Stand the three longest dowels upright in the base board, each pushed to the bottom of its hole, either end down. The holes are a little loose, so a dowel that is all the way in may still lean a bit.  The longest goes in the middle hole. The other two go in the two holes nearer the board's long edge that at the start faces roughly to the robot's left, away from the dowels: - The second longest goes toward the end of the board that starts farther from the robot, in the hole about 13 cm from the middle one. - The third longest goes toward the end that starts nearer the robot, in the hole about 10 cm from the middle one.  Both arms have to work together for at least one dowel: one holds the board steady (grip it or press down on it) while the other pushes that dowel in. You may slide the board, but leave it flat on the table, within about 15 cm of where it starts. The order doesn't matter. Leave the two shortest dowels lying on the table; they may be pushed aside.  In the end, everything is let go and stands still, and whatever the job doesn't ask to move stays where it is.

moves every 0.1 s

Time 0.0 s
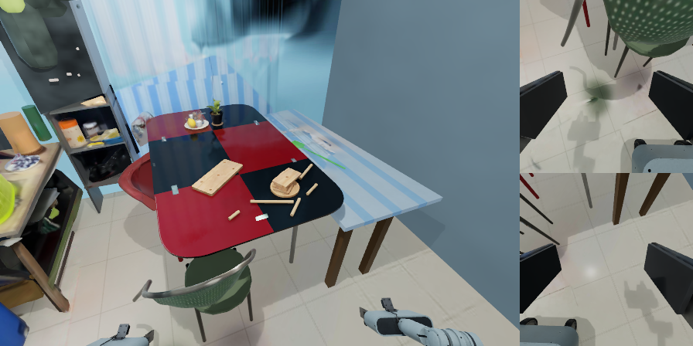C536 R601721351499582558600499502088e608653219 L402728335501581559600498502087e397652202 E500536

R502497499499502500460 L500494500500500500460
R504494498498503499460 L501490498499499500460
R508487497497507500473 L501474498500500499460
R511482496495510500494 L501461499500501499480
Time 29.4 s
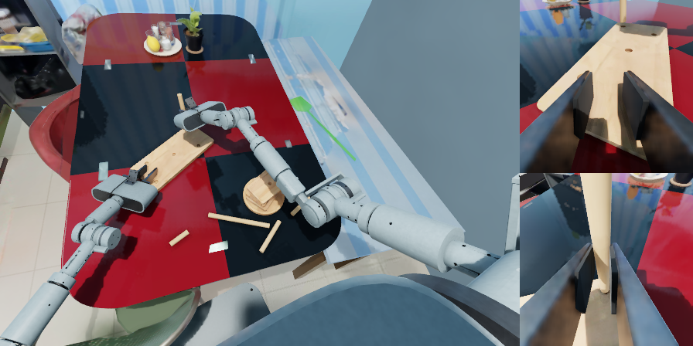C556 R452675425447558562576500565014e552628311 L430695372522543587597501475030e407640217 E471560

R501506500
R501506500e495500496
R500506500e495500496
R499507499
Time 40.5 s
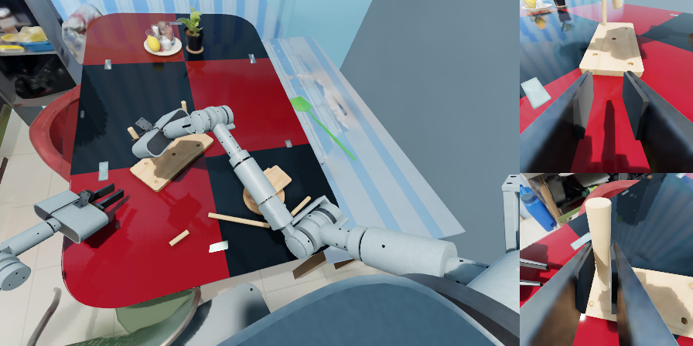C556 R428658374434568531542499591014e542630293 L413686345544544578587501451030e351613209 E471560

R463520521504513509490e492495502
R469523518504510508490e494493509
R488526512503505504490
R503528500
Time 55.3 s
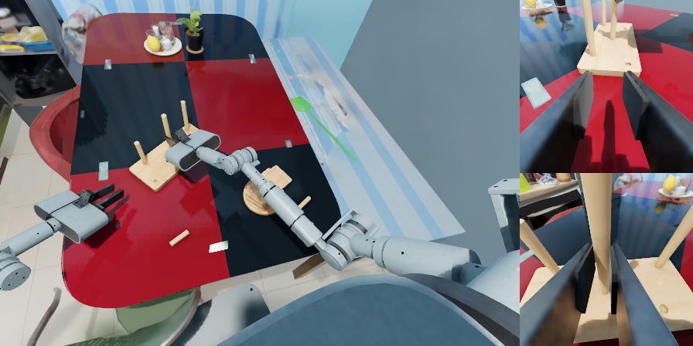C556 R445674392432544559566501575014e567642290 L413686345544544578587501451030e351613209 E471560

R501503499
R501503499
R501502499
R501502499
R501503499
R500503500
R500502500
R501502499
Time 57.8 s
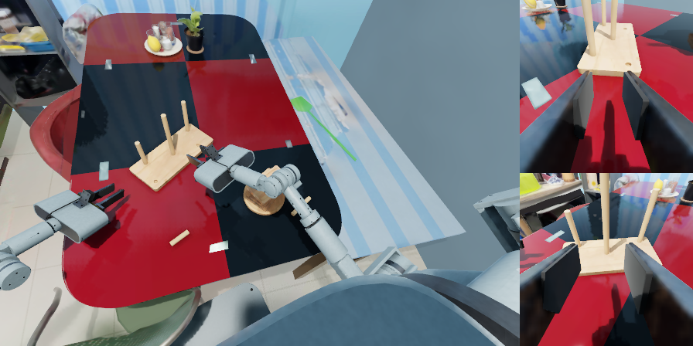C556 R472662369433546558566501575045e589648268 L413686345544544578587501451030e351613209 E471560

R504498497
hold
hold
hold
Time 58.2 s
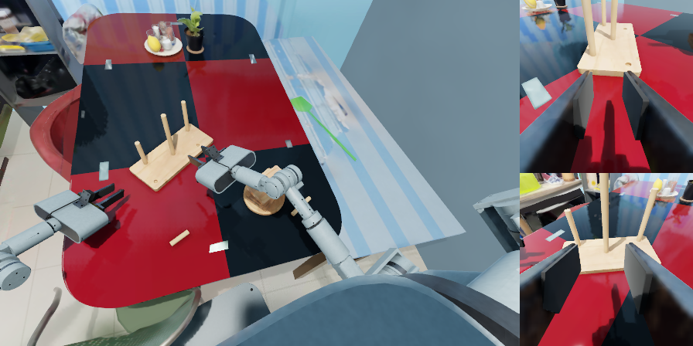C556 R472662368433546558566500575045e590648267 L413686345544544578587501451030e351613209 E471560

hold
hold
hold
hold
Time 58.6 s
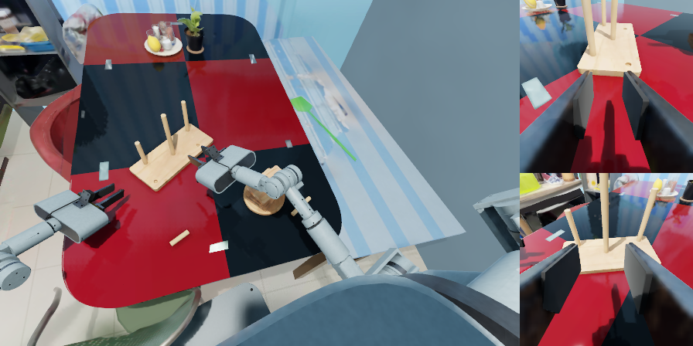C556 R472662368433546558566501575045e590648267 L413686345544544578587501451030e351613209 E471560

hold
hold
hold
hold
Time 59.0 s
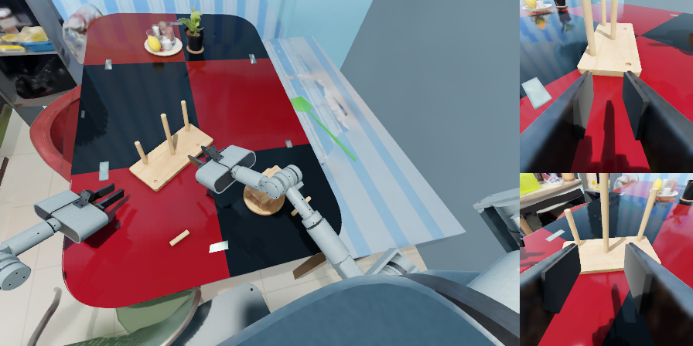C556 R472662368433546558566501575045e590648267 L413686345544544578587501451030e351613209 E471560

hold
hold
hold
hold
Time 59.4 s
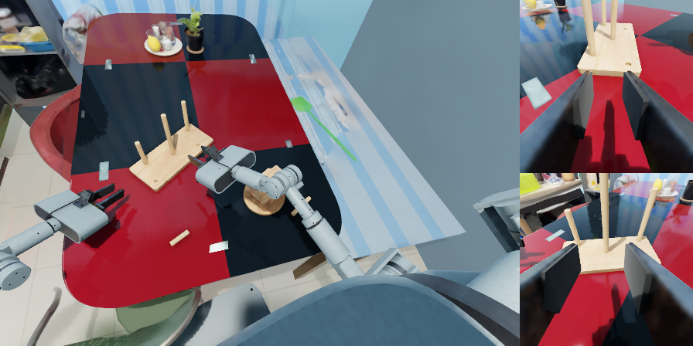C556 R472662368433546558566501575045e590648267 L413686345544544578587501451030e351613209 E471560

done
